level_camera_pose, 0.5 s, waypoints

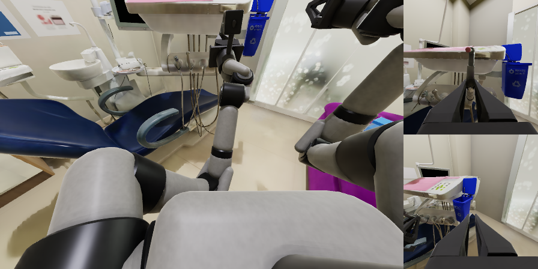R 306 -22 469, -25 -8 96, 97 0 25, 11. L 66 49 503, -10 -42 90, 99 -4 9, 17. Base. Camera 1017, 0 72 70, 100 0 0
R576494367475492596597500525011 L516512376490458590599496509017 B500500500

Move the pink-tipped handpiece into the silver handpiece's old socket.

R576494367475492596597500525012 L509514375490458590600497509000
